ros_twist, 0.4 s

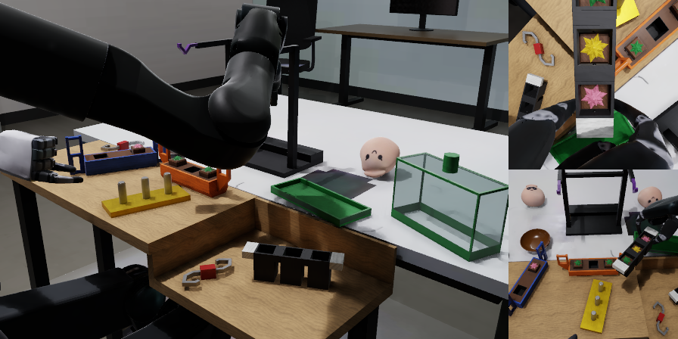R 497 -127 165, -14 11 -98, 66 75 -1, 35, tips -3 92 169, -5 145 185, -15 93 120, -33 96 122, -55 97 119. L 249 46 89, 90 -25 -35, -27 -96 0, 50, tips -1 103 160, -1 176 166, 8 104 106, 27 105 107, 46 109 110. Camera -155 -801 418, 67 66 -34, 70 -72 -1

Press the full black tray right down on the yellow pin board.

right_twist: {linear: {x: -0.070, y: 0.104, z: -0.040}, angular: {x: -0.03, y: -0.01, z: 0.45}}
right_gripper: {position: 0.000}
right_thumb: {thumb_x: 0.000, thumb_y: 0.000, thumb_z: 0.000}
right_index: {index_x: 0.000, index_y: 0.000, index_z: 0.000}
right_middle: {middle_x: 0.000, middle_y: 0.000, middle_z: 0.000}
right_ring: {ring_x: 0.000, ring_y: 0.000, ring_z: 0.000}
right_little: {little_x: 0.000, little_y: 0.000, little_z: 0.000}
left_twist: {linear: {x: 0.000, y: 0.000, z: 0.000}, angular: {x: 0.00, y: 0.00, z: 0.00}}
left_gripper: {position: 0.054}
left_thumb: {thumb_x: 0.000, thumb_y: 0.000, thumb_z: 0.000}
left_index: {index_x: 0.000, index_y: 0.000, index_z: 0.000}
left_middle: {middle_x: 0.000, middle_y: 0.000, middle_z: 0.000}
left_ring: {ring_x: 0.000, ring_y: 0.000, ring_z: 0.000}
left_little: {little_x: 0.000, little_y: 0.000, little_z: 0.000}
